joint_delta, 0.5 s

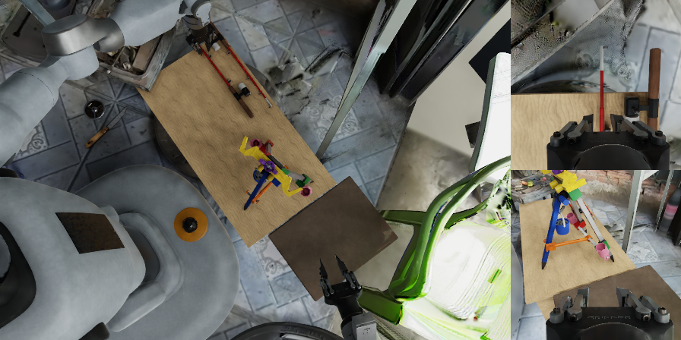R joints 23 21 -109 80 63 26 -38, 434 -297 339, 28 73 -62, 93 -36 0, 39. L joints 17 -56 18 -31 -146 10 -68, 537 460 171, -1 -2 -100, 100 -1 -1, 26. Camera 279 -181 1424, 13 17 -98, 81 -58 0

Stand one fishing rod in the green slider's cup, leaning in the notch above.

R500500500500500500500501 L503501498498498501504474
